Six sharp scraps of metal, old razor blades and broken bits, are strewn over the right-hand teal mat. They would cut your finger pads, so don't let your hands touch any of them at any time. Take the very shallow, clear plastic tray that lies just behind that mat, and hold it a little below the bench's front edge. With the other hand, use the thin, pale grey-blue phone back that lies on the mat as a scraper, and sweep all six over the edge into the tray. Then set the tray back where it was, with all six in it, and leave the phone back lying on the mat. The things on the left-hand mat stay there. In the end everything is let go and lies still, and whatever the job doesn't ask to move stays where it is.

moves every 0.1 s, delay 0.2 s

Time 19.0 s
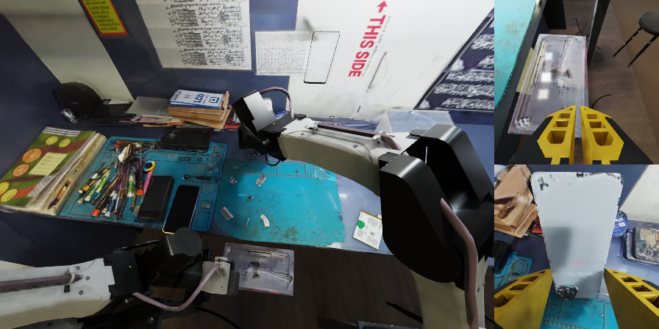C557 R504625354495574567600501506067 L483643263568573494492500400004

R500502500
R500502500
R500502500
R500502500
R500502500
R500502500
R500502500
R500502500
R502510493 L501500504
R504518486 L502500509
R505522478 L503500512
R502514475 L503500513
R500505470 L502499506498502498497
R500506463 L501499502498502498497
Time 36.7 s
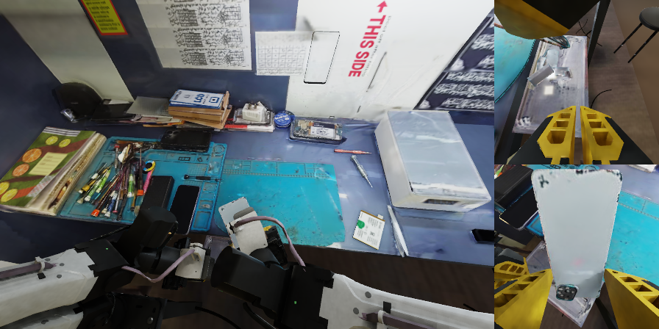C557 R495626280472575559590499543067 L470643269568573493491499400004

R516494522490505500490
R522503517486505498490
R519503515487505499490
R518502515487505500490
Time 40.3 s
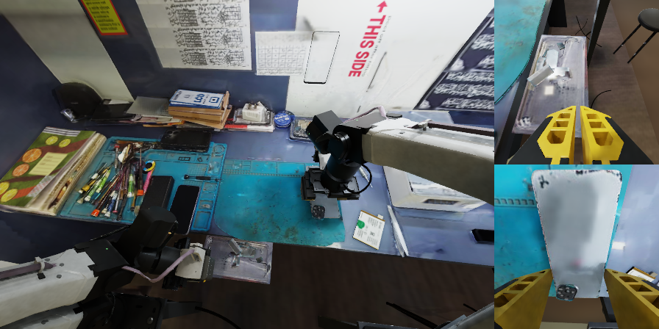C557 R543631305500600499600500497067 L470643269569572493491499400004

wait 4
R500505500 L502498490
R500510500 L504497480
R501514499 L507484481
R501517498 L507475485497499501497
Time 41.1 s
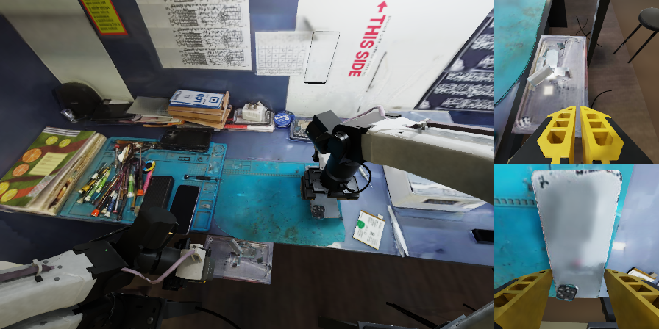C557 R543632305500600498600500497067 L472641267569572494490502401004

R502515494 L507477496
R504517491 L515465504501499498497
R503518492 L515461503
R503516492 L514466503
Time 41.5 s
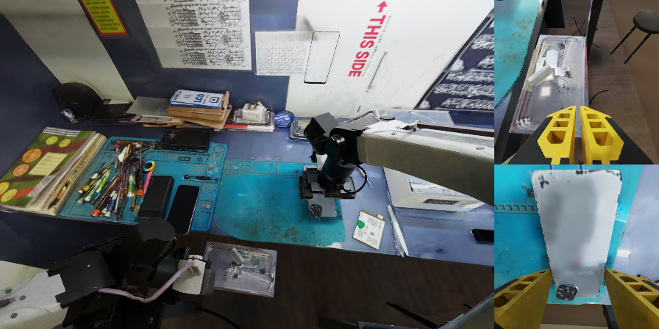C557 R542634306499600500600501497067 L472636262567574492490498400004

R504512491 L515471518502500496497
R504508492 L511478528
R503507493 L511480529
R503507493 L510486530501504498497
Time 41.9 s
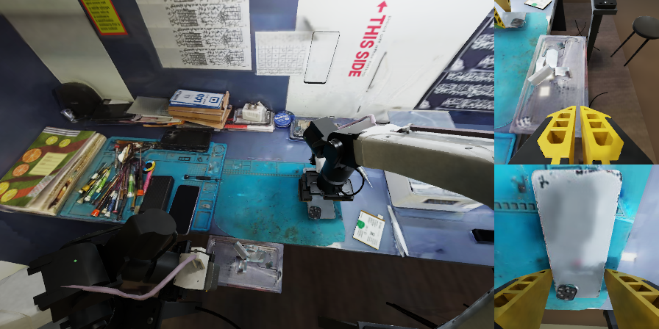C557 R543637306499600499600501497067 L475627267567574494493498400004

R503507493 L510489534502506496497
R502505494 L509493539501506497497
R501503496 L508492526502507496497
R500501498 L509491526502507495497
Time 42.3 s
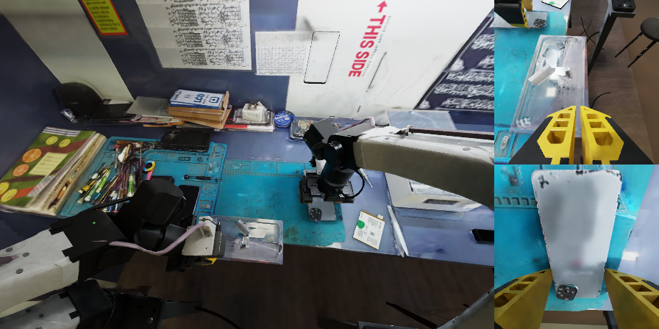C557 R543638305500600498600500497067 L477626279566575495495497400004

L509492531502506495497
L509493540501505496497
L508493527501505496497
L508493528501505495497
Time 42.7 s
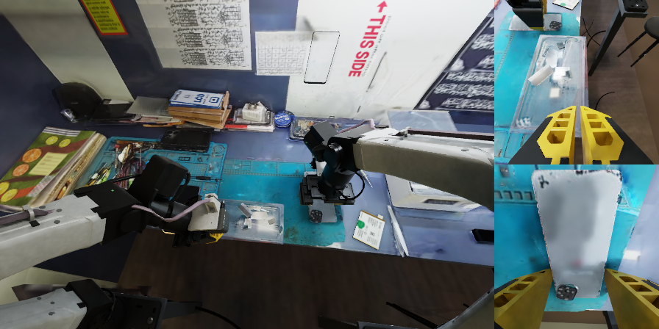C557 R543638304500600498600500497067 L478626290566575494494498400004

L508494532501505495497
L508495541501504496497
L507495528501504496497
L508494529501504495497
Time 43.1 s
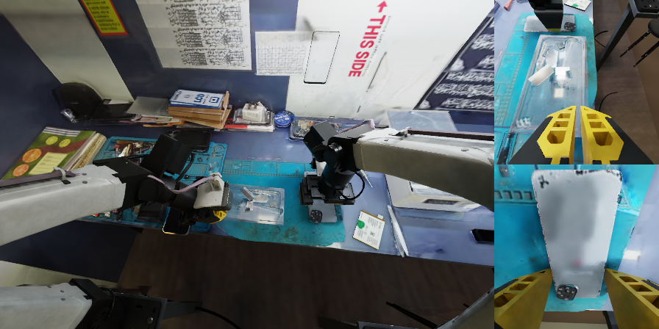C557 R543638304500600498600500497067 L480626301566575494493498400004

L508495532500504496497
L508496542500504496497
L506496529500504496497
L507496530501504495497
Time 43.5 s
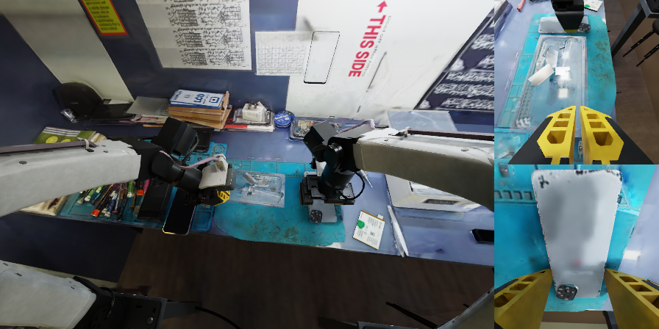C557 R543638304500600498600500497067 L481625313566575494493498400004

L508496533500504495497
L508497542500503495497
L506497530500503496497
L506497530501503496497
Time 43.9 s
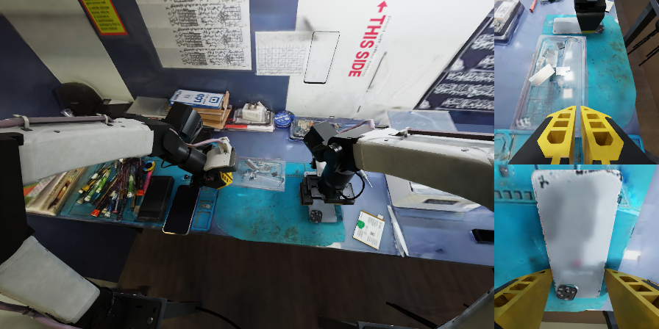C557 R543638304500600498600500497067 L483626324566575493492498400004

L507497534500503496497
L507499542500503496497
L505500530500502496497
L505499530501503495497
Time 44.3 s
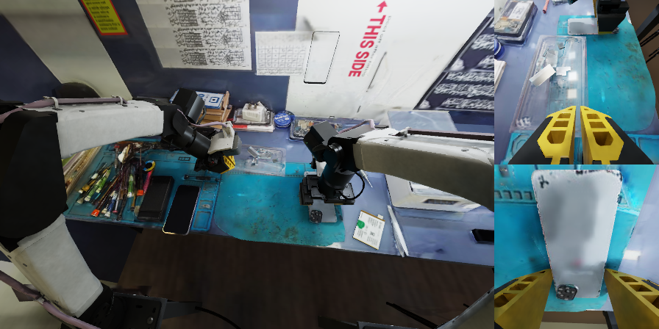C557 R543638304500600498600500497067 L484625335566575493491498400004

L506498534500503495497
L507499543500502495497
L505501530500502496497
L505507525500502496497
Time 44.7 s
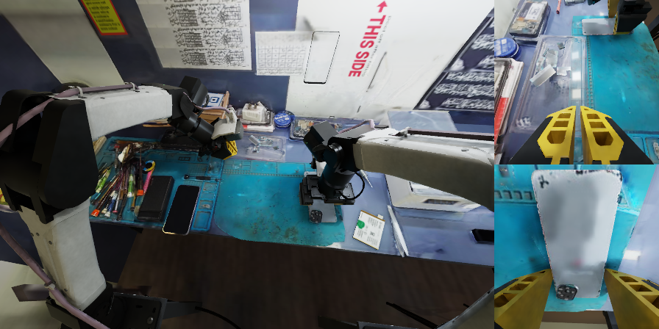C557 R543638304500600498600500497067 L486625347566575493491499400004

L505512522500503496497
L504515522500502496497
L502518513499502496497
L501517506498502496497
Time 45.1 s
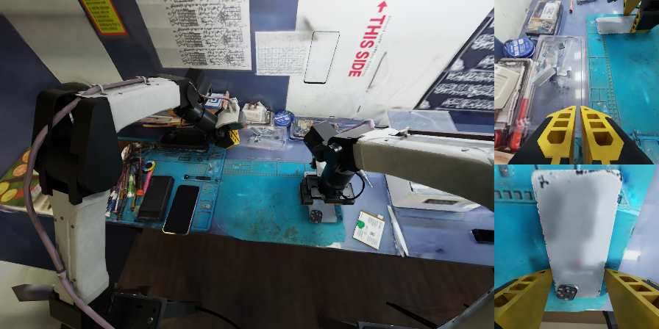C557 R543638304500600498600500497067 L487628356566575494491501400004

L502515502498502496497
L502510502499502496497
L502508503500502495497
L502509502500502496497
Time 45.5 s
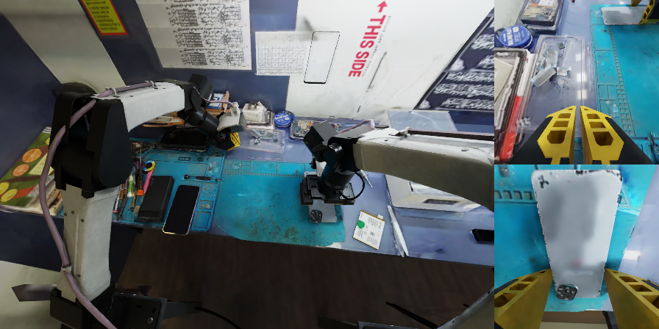C557 R543639304500600498600500497067 L487633356566575493491498400004

L502513500499502496497
L501515499498502496497
L500517497497502496497
L500516496497502497497
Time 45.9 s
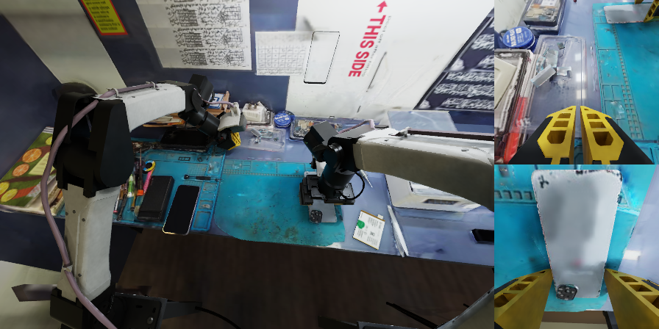C557 R543639304500600498600500497067 L487634358566575495491501400004

L500513495496502497497
L500511495496501497497
L500511495497502497497
L500510495497501497497
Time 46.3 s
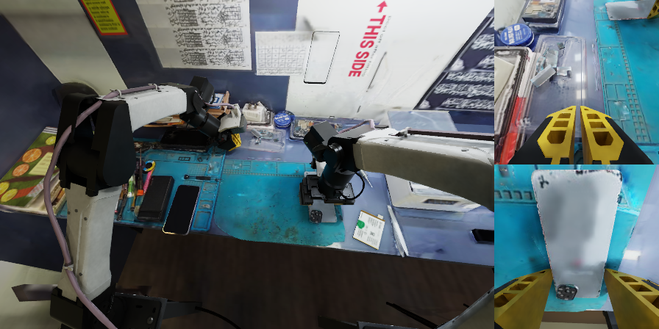C557 R543639304500600498600500497067 L487635358566575495490501400004

L500510494496502497497
L499509495496501497497
L499506496497501498497
L499501498
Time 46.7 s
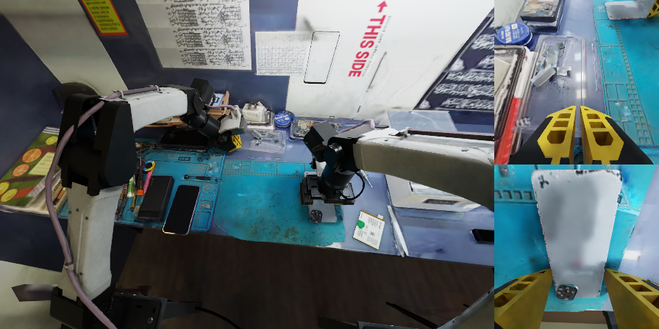C557 R543639304500600498600500497067 L487637357568573493490500401004

L500500498
hold
hold
R500499501501500500514 L500500500500500500514
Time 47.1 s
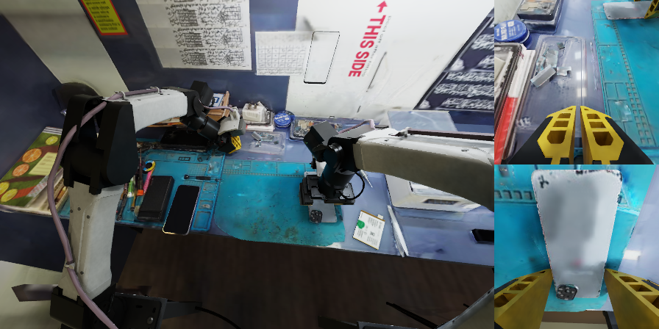C557 R543638304500600498600500497067 L487638357569572492489499401004

R500499501501500500507 L500499500500500500513
R500498501500500500512 L500498500500500500521
R500498501500500500505 L500497500501500500512
R500496501 L500495501501500500506
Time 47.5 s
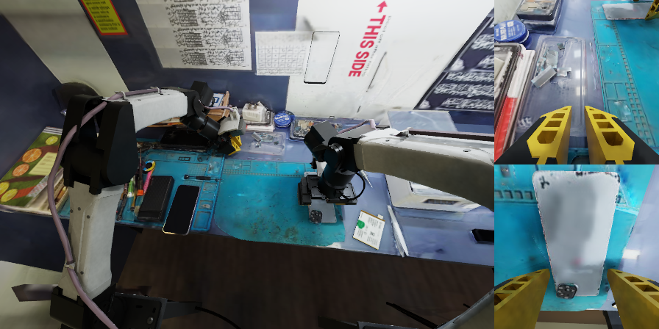C557 R543638304500600498600500497077 L487638357569572491489499401022

R500493501 L500492500
R499489501 L500488501
R498485503 L501483502
R498481505 L501476504
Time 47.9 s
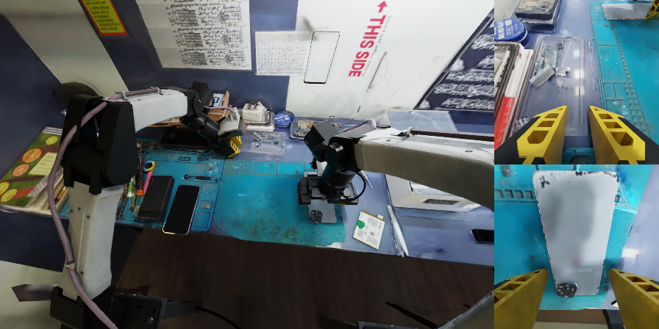C557 R544637303500600497600500497080 L487638356568572490489497401027

R497477508 L502470507504500499500
R496466510503500502500 L503455510506500499500
R496457510503500502500 L504442512508500498500
R495451511504500502500 L504434512509500498500
